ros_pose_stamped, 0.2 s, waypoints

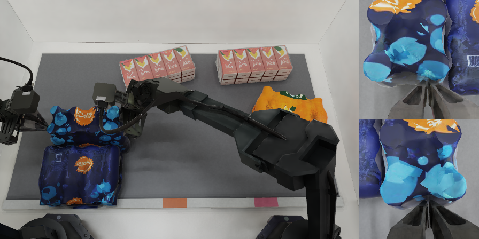R 327 146 152, 3 51 -86, 100 -3 2, 0. L 299 360 155, -1 -50 -86, -100 2 0, 0. Camera 5 -2 852, 42 -1 -91, 0 -100 1
right_pose: {position: {x: 0.3273, y: 0.1459, z: 0.1521}, orientation: {x: -0.690, y: -0.674, z: -0.195, w: 0.176}}
right_gripper: {position: 0.0000}
left_pose: {position: {x: 0.2992, y: 0.3602, z: 0.1548}, orientation: {x: 0.676, y: -0.689, z: 0.183, w: 0.187}}
left_gripper: {position: 0.0000}

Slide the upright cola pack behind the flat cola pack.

right_pose: {position: {x: 0.3008, y: 0.1629, z: 0.1531}, orientation: {x: -0.675, y: -0.689, z: -0.189, w: 0.184}}
left_pose: {position: {x: 0.2897, y: 0.3614, z: 0.1504}, orientation: {x: 0.675, y: -0.687, z: 0.182, w: 0.197}}
